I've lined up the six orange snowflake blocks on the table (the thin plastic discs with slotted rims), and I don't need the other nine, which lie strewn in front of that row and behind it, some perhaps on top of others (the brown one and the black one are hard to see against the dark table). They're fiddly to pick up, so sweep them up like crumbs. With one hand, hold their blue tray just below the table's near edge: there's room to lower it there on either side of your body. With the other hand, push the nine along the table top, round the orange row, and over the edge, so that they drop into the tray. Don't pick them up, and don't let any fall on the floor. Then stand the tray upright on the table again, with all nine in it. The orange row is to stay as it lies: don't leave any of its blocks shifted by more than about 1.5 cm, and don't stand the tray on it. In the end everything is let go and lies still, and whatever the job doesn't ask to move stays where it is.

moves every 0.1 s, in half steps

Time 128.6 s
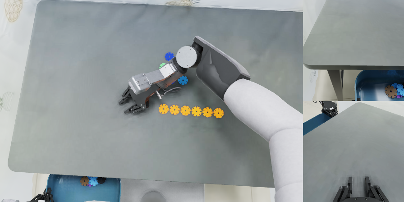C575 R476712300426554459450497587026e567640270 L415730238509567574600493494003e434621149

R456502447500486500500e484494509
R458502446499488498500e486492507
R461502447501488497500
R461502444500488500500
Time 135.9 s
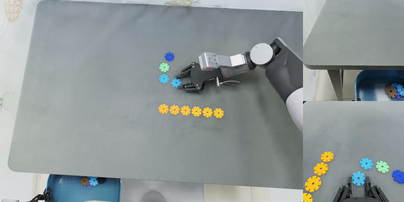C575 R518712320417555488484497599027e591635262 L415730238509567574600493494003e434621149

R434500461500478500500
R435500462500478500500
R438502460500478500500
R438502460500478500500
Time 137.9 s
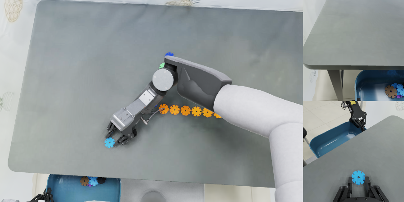C575 R466712272439555443431497572026e566636272 L415730238509567574600493494003e434621149

R467502431
R468502432
R469502431
R468502430
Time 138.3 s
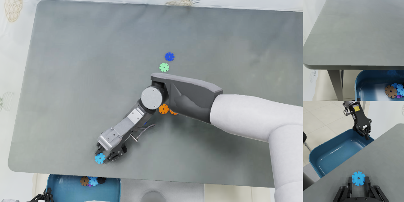C575 R459712260439555443431497572026e566638271 L415730238509567574600493494003e434621149

R472502434
R475502439
R476502444
R476502444
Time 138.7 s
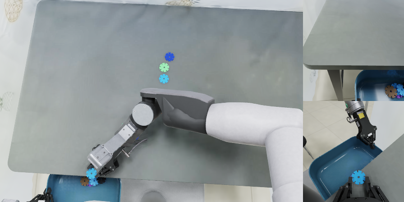C575 R454712250439555443431497572026e565640270 L415730238509567574600493494003e434621149

R481498455498498501508
R486492466498498501508e499516488
R497490485499500498505e507510493
R502482496
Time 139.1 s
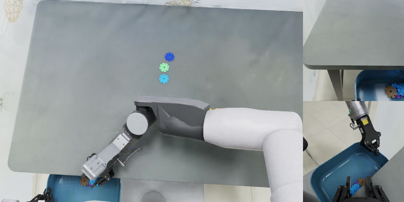C575 R451710244439555442430497571033e565641269 L415730238509567574600493494003e434621149

R523476526500508500500
R536466548500514500500
R560468580500520500492
R573472598501524502492
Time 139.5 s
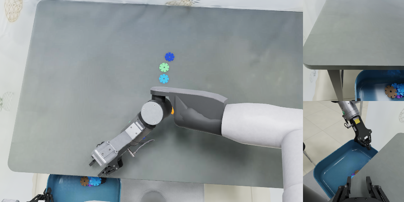C575 R459704255433554449438498578029e575638269 L415730238509567574600493494003e434621149

R584484612502528499495
R587492612502528499500
R588498614502528499500e562490470
R588502617501528497500e552494469
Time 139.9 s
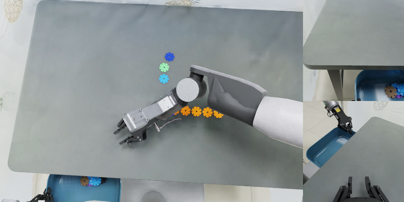C575 R474701275426554461451497587026e588633265 L415730238509567574600493494003e434621149

R587504615499530498500
R588504614500530500500
R591508614500530500500
R591510614499530498500
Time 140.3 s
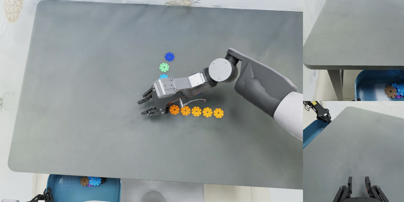C575 R493702300419554478472498596026e594632261 L415730238509567574600493494003e434621149

R586518611501528497500
R582524609502526499500
R572528594500524500500e486518500
R562530579499520498500e480522502
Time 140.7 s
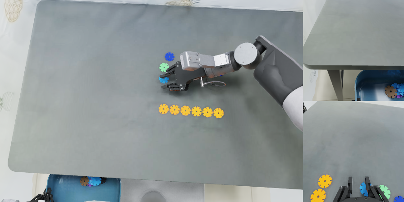C575 R508706321416554492489497599026e594633261 L415730238509567574600493494003e434621149

R540526550499514498500
R524518532500510500500
R510508510
R504506502
